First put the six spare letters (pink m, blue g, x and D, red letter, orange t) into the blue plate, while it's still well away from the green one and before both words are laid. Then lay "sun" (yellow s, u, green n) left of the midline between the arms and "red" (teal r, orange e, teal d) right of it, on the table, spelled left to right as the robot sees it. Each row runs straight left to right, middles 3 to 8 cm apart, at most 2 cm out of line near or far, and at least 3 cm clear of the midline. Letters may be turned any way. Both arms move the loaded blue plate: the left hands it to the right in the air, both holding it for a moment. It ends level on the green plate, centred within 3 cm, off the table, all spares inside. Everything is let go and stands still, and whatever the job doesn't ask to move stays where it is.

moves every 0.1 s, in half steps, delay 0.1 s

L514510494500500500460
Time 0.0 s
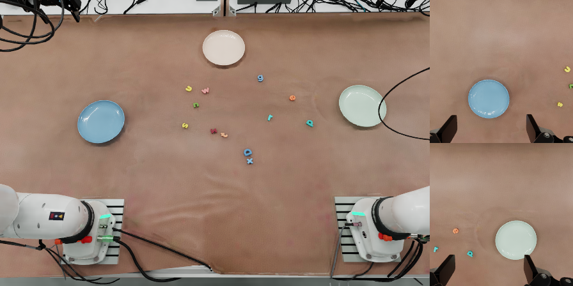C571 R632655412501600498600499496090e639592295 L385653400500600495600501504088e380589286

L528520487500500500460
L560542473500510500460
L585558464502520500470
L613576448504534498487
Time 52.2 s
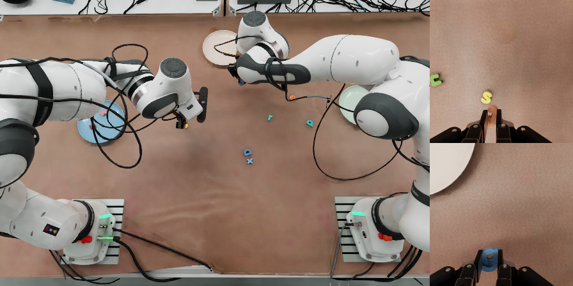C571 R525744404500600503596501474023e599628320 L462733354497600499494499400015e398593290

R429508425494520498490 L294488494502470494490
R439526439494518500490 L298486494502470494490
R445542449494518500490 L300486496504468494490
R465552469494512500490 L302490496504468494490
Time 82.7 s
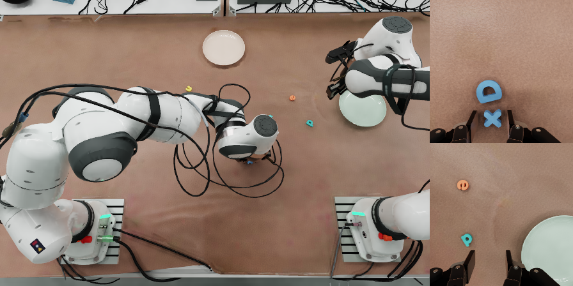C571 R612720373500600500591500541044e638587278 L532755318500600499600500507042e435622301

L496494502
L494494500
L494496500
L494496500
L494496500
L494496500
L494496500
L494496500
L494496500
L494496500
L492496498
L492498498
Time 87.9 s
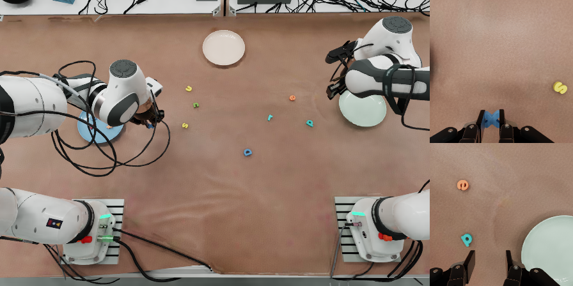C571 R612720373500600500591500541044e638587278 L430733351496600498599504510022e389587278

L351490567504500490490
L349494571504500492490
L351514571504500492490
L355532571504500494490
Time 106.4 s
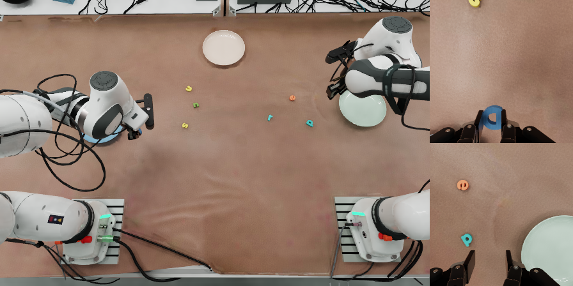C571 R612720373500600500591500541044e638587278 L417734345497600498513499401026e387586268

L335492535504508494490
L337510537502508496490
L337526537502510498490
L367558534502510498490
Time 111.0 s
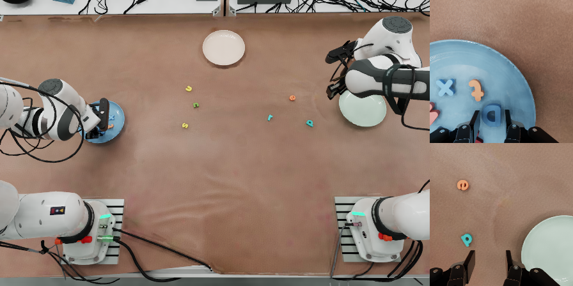C571 R612720373500600500591500541044e638587278 L375752352499600500505500400036e377590290

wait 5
L500482500
L500462500
L512428500500506498500
L528398503500510498500
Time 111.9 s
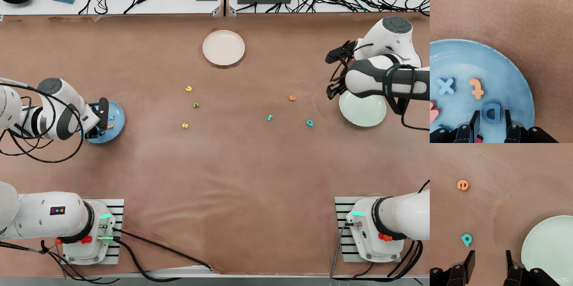C571 R612720373500600500591500541044e638587278 L375750352499600499505500400036e378589287

L574388505502518498500
L616388506502524498500
L654416509502528498500
L674446509502528498500
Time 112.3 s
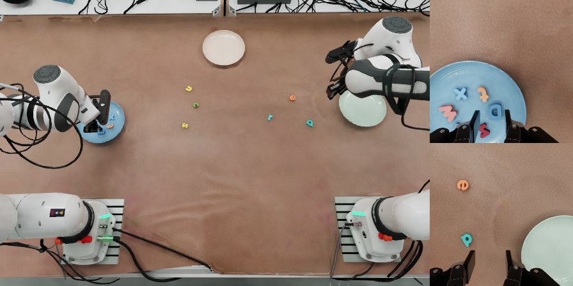C571 R612720373500600500591500541044e638587278 L384735353499600499497499400036e381586272

L682476515500526498500
L684494519498526498500
L688504523496524496500
L690512527494524496500
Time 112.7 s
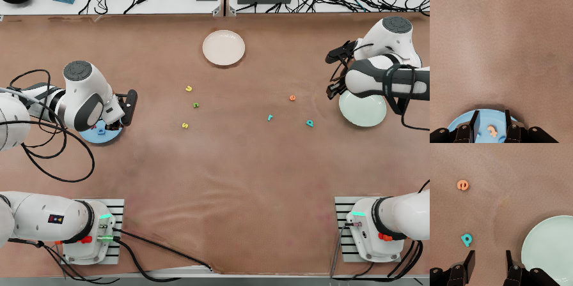C571 R612720373500600500591500541044e638587278 L409728352498600502482502402036e384586266

L693520530494524496500
L697524532492524496500
L695534532492524498500
L691540533494526500500
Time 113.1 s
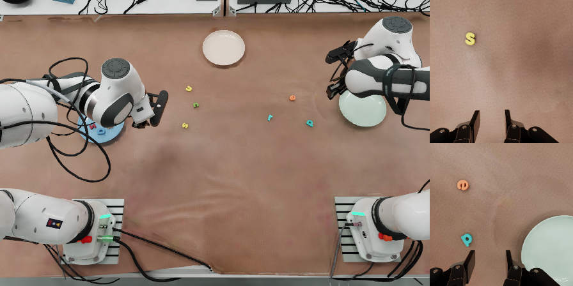C571 R612720373500600500591500541044e638587278 L436727354499600503469502405036e389587273

L667558533494522500500
L646572529494516498500
L600578526494510498500
L564578523494504498500
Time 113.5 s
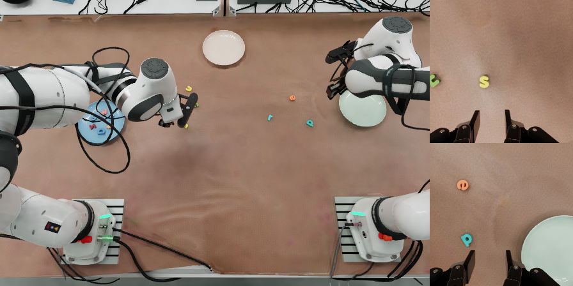C571 R612720373500600500591500541044e638587278 L457732355499600502459501409036e395591286

L538560523
L526542522
L522526520
L522518520
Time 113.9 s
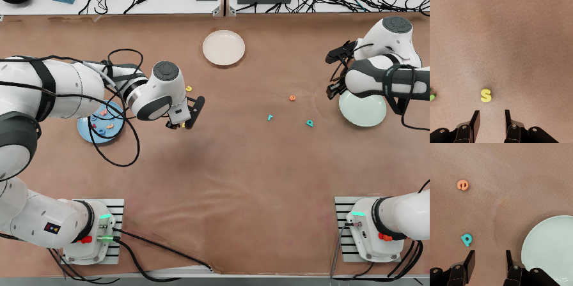C571 R612720373500600500591500541044e638587278 L461738355498600500458499409036e398594294

L522516518
L522516518
L520516514
L516516510
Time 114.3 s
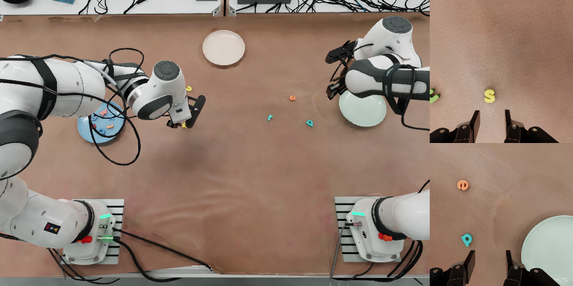C571 R612720373500600500591500541044e638587278 L462738357499600501458500409036e399595295

L510512506
L504506502
hold
L496494500
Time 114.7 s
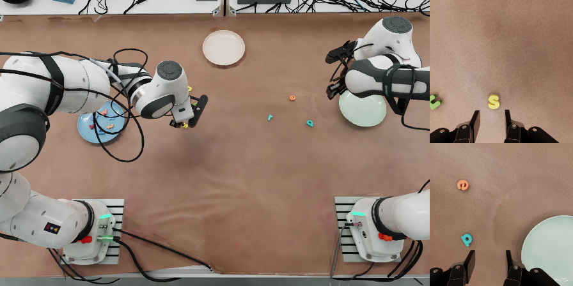C571 R612720373500600500591500541044e638587278 L464741358500600500458500409036e400596298

L494492498
L494494498
L494494498
L494494498
L494494498
L496494498
L496494496
L496496494
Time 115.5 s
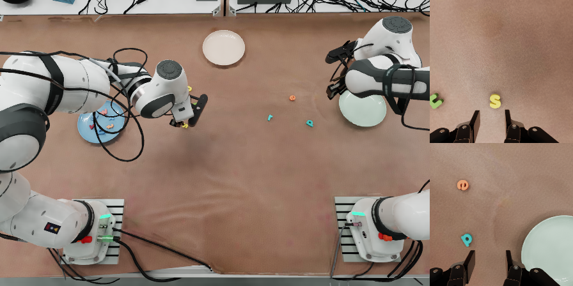C571 R612720373500600500591500541044e638587278 L464740359500600500458500409036e400596298

L496498494
L494500494
L496502494
L496500496
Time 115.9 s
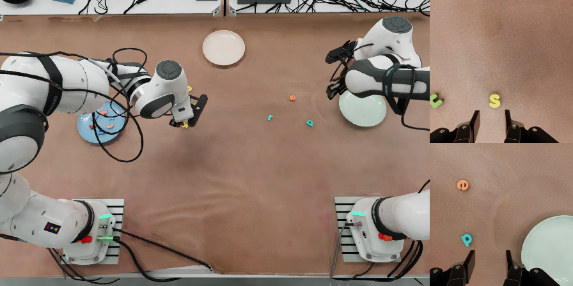C571 R612720373500600500591500541044e638587278 L464740358500600500458500409036e399596297

hold
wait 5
L502518500
L502536500
L502554500500502500500
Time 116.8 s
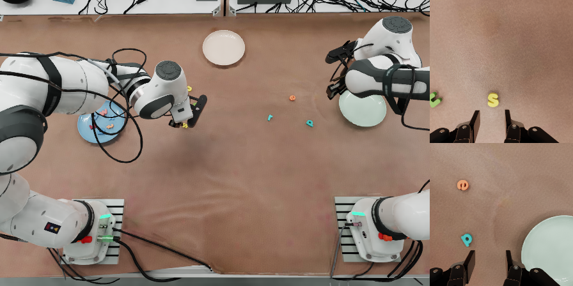C571 R612720373500600500591500541044e638587278 L463740358499600500458500409036e399596297

L506568504
L508574506
L510572508
L512560508
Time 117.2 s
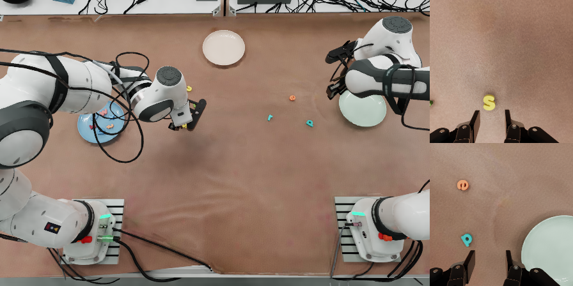C571 R612720373500600500591500541044e638587278 L462747357499600500457500410036e400598301

L516550508
L518538510
L518532512
L518526514
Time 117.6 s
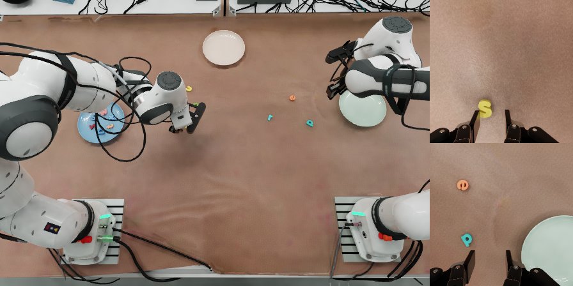C571 R612720373500600500591500541044e638587278 L462752356499600500457499410036e402600304

L518524514
L516522514
L516520514
L516520514
L516520514
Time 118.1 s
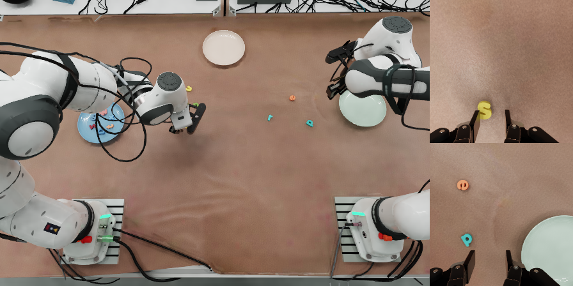C571 R612720373500600500591500541044e638587278 L462752356499600500457500410036e402601304

L516520512
L512516508
L508510506
L502502504
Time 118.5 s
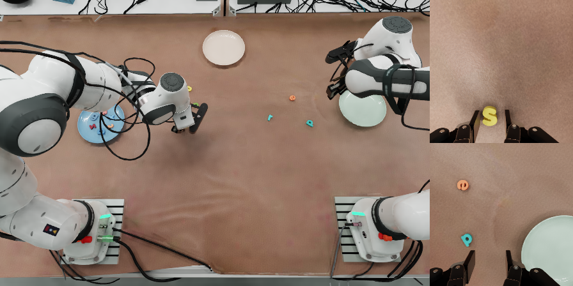C571 R612720373500600500591500541044e638587278 L464755358500600500457500410036e404603306

L498496502
L496492500
L496494498
L496494498
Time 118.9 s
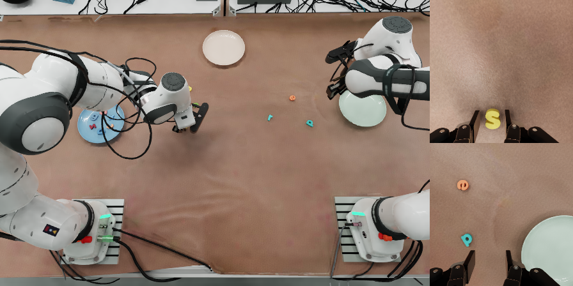C571 R612720373500600500591500541044e638587278 L464755358500600500457500410036e404603307

L496494498
L496494498
L496494498
L496494498
L496494496
L494494496
L494496494
L494498494
L494500494
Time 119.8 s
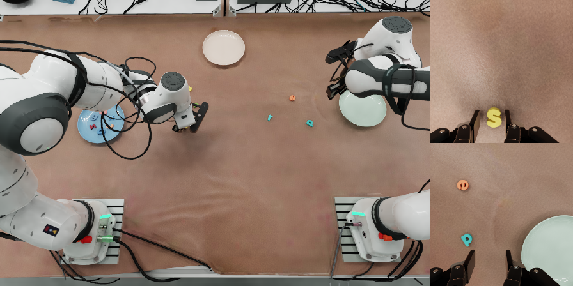C571 R612720373500600500591500541044e638587278 L464755359500600501457500410036e404603306

L496500496
hold
hold
hold
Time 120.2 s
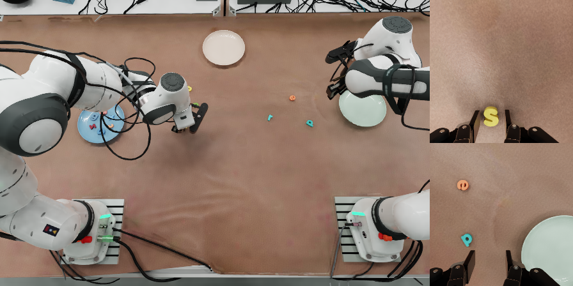C571 R612720373500600500591500541044e638587278 L464755358500600500457500410036e404603306

hold
L500500500500500500464
L500500500500500500464
L500500500500500500466
L500500500498500500481
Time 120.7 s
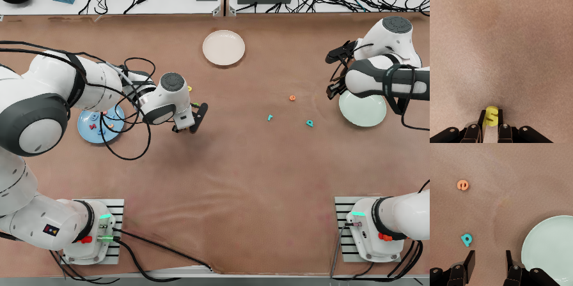C571 R612720373500600500591500541044e638587278 L464755358500600500457500410018e404603306

L500500500498500500481
L500500500500500500481
hold
hold
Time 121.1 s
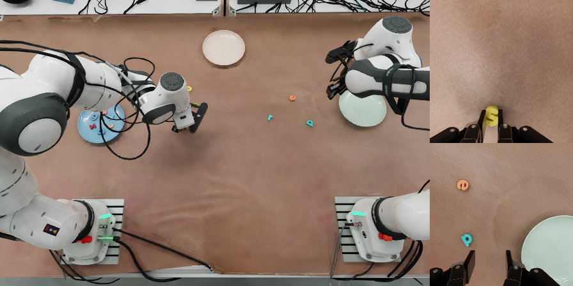C571 R612720373500600500591500541044e638587278 L464754358500600500457500410018e403602305

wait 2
L502480500
L502460500
L488432524500502500490
L471408547
L444422591498504498490
L428446627496506498490
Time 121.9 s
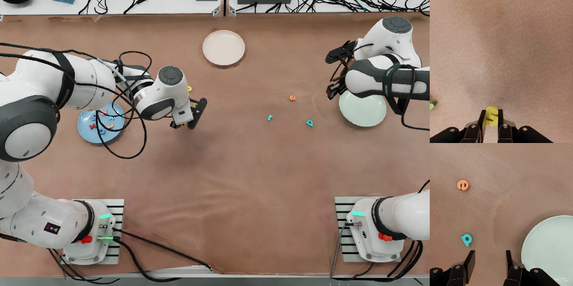C571 R612720373500600500591500541044e638587278 L460744363498600502456501410018e400599303

L430498629496506496490
L444544619494506496490
L475574580492504496490
L501590550492504496490
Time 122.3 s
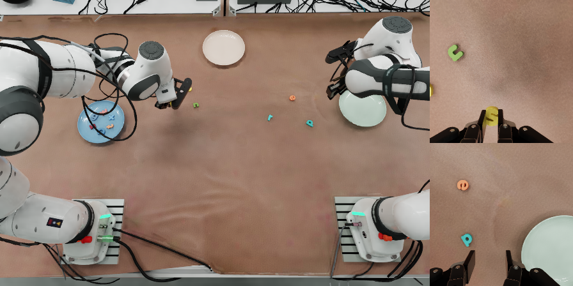C571 R612720373500600500591500541044e638587278 L448741379498600502454501411018e395599304

L517584530496504496490
L522570524498504496490
L518548522
L516528522
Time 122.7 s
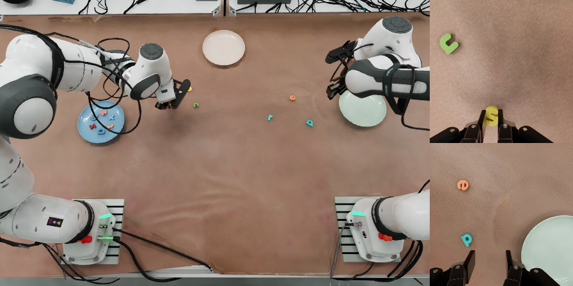C571 R612720373500600500591500541044e638587278 L447752381499600499454498411018e396605312

L514518522
L514514522
L512514520504502498514
L512516518504502498510
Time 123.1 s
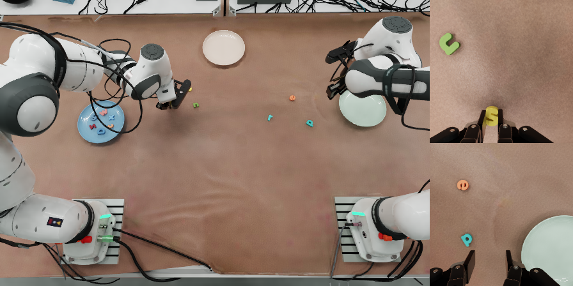C571 R612720373500600500591500541044e638587278 L448752381499600499454499411018e396606314

L510516516502502498510
L508514510
L506510506
L502504504
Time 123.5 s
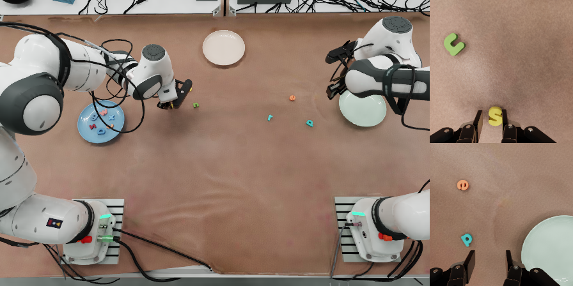C571 R612720373500600500591500541044e638587278 L449754383500600500454500411028e397607315

hold
hold
L498496498
L498496498
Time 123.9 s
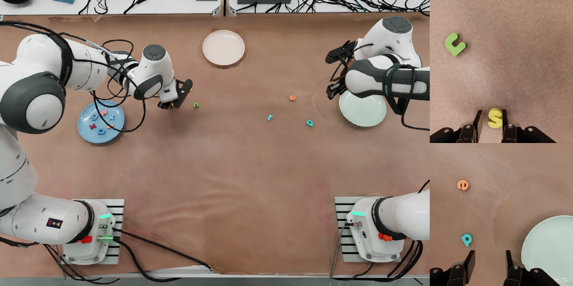C571 R612720373500600500591500541044e638587278 L449754384500600500453500412028e397608315

L498496498
L498478498
L498462498
L510434510500500500514
L522412520500502502514
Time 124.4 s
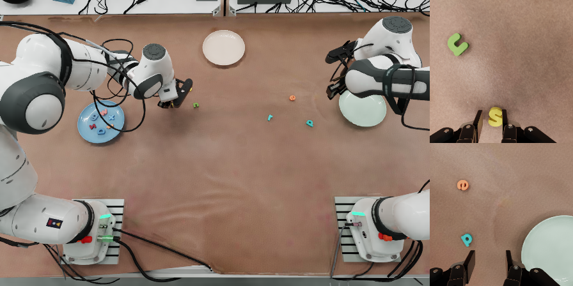C571 R612720373500600500591500541044e638587278 L450752385500600501452501412029e397607315

L551412545498502502513
L575424565496504500500
L585454572494504498500
L589484570492502498500
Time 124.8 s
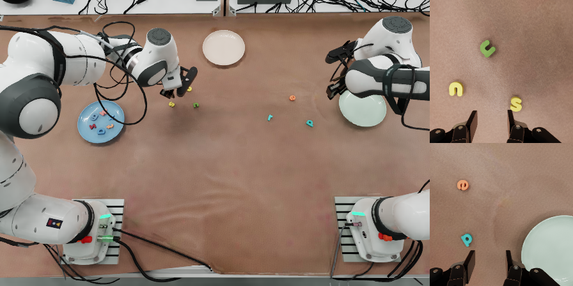C571 R612720373500600500591500541044e638587278 L455741393498600504450503413043e398606313

L577510555490500498500
L565522541490500496500
L544520525490500498500
L524514510492500498500
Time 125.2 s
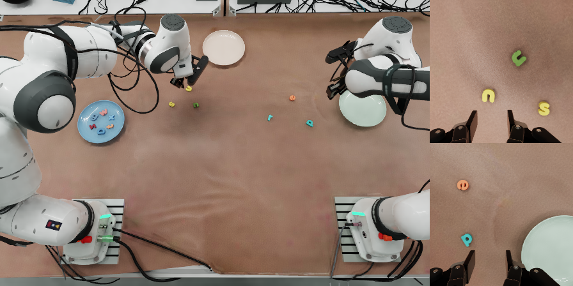C571 R612720373500600500591500541044e638587278 L466740402499600503449502414043e402612319

L512504502492498498500
L508498496494498498500
L506496492494498500500
L504496490494498500500
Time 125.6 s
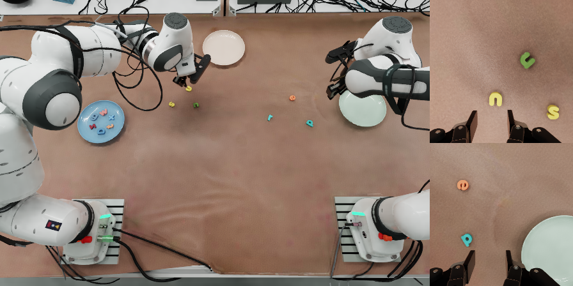C571 R612720373500600500591500541044e638587278 L467741404499600503448502414043e402615321

L506498490494498498500
L508498492
L506500494
L504502496
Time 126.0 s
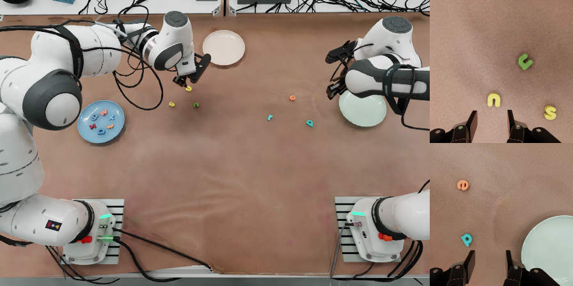C571 R612720373500600500591500541044e638587278 L467740403499600501449500414043e403615321

hold
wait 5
L500516502
L500534502500502500500
L500550502
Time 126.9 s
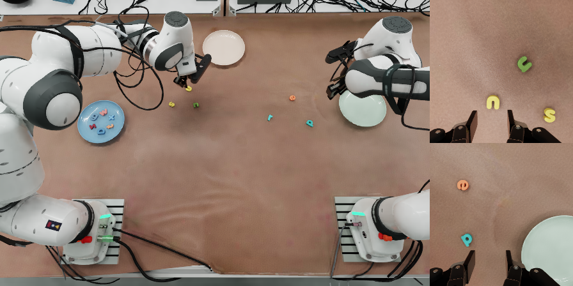C571 R612720373500600500591500541044e638587278 L468741402500600499449499414043e403616321

L502560506502504500500
L502558510
L500552512504504500500
L496540514506504502500
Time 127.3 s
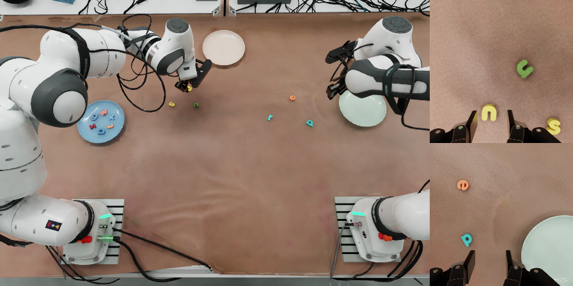C571 R612720373500600500591500541044e638587278 L468750401501600497449498414043e403619324

L496530516508504502500
L494520516508504504500
L494516516508504504500
L494510516508504504500
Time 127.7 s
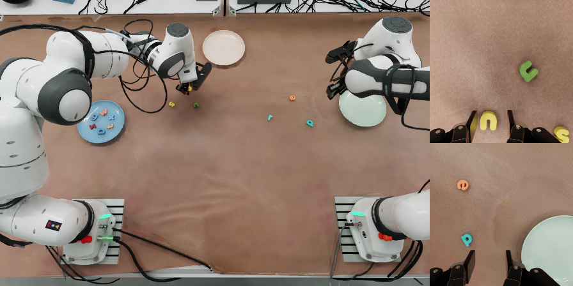C571 R612720373500600500591500541044e638587278 L469754401502600496449498414043e404622326

L494508516510504504500
L494506514510504504500
L492504514510504504500
L492504512508504506500
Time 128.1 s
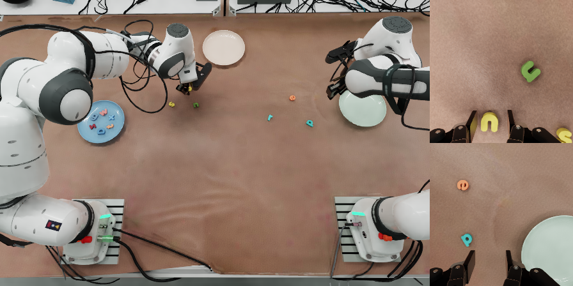C571 R612720373500600500591500541044e638587278 L469754401502600496449498414043e404622326

L492504512508504506500
L494504508506502504500
L498502506
hold
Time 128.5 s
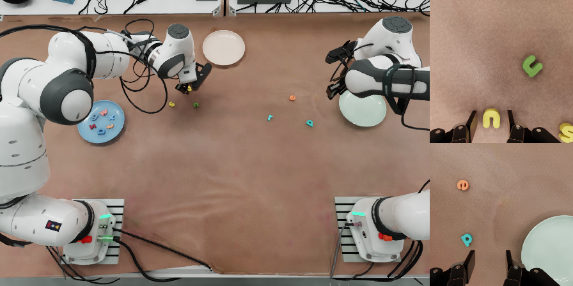C571 R612720373500600500591500541044e638587278 L468755403500600499446499416043e404623326

hold
hold
hold
hold
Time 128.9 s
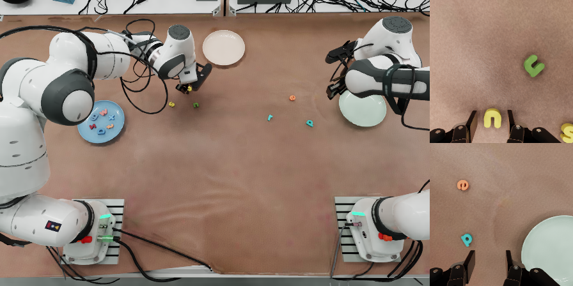C571 R612720373500600500591500541044e638587278 L468755403500600500447500415043e405623326

hold
L498500498500500500460
L498500498500500500460
L498500498500500500460
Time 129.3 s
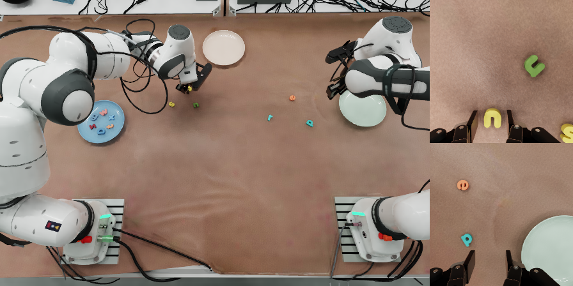C571 R612720373500600500591500541044e638587278 L468755403500600500447500415024e405623326

L498500498500500500476
L498500498500500500478
L498500498500500500478
L498500498500500500478
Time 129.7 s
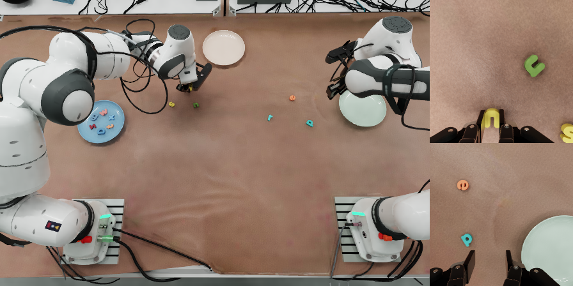C571 R612720373500600500591500541044e638587278 L468755403500600500447500415021e405622326

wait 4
L498482498
L498464498
L494432482
L491404466
L475414418
L462432373
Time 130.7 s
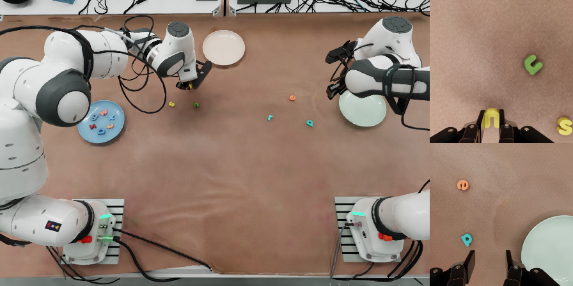C571 R612720373500600500591500541044e638587278 L468749403500600502447502415021e404619323

L456484367
L460528379
L471548419
L483552454
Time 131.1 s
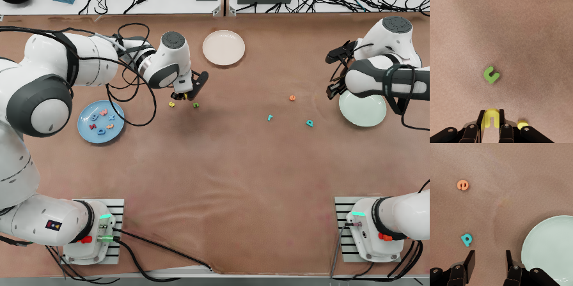C571 R612720373500600500591500541044e638587278 L464746387499600501447500415021e401609315

L490542484
L496532502
L502520508
L504512508
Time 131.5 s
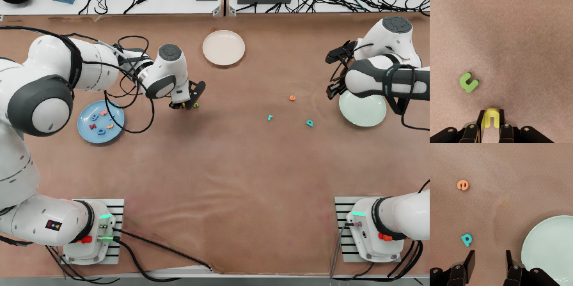C571 R612720373500600500591500541044e638587278 L461753382500600500447499415021e401610316

L506504508
L506500510
L506500510
L506500510
L506500510
L506500508
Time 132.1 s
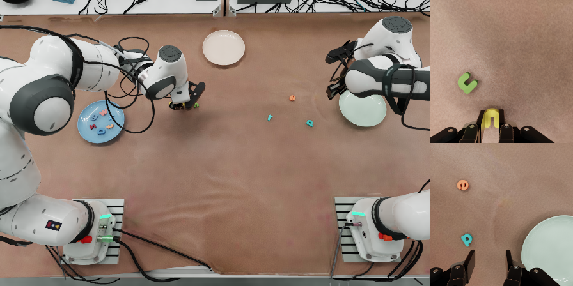C571 R612720373500600500591500541044e638587278 L462754382500600500447500415021e401610316

L504502508
L504502504
hold
hold
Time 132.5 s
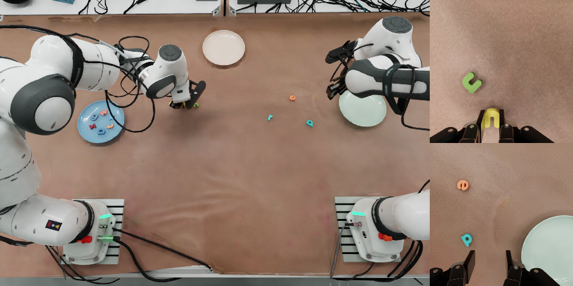C571 R612720373500600500591500541044e638587278 L462754383500600500447500415021e401611317

hold
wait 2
L498498498
hold
hold
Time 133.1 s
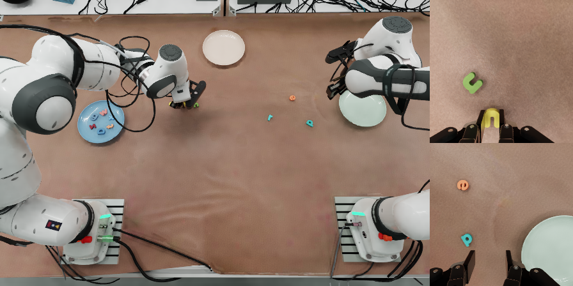C571 R612720373500600500591500541044e638587278 L462754383500600500447500415021e401611317

hold
hold
hold
L500498498500500500514
L500498498500500500510
